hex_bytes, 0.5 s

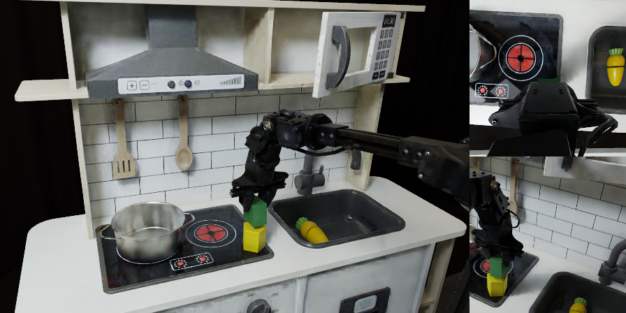R 43 310 589, -14 94 31, 91 0 42, 26. Camera 398, 1 36 93, 100 -3 0

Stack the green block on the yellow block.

77E7DC85B800800800FFF
